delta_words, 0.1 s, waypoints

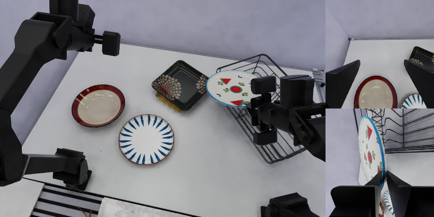R 264 523 352, -18 68 71, 16 73 -67, 5. L -198 426 527, 15 64 75, 98 1 -20, 86. Camera 709, 0 84 55, 100 -1 0

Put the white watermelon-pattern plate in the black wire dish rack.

R right 57 up 16 near 19 tipaway 1 cw 15 close 5 L right 0 tipaway 0
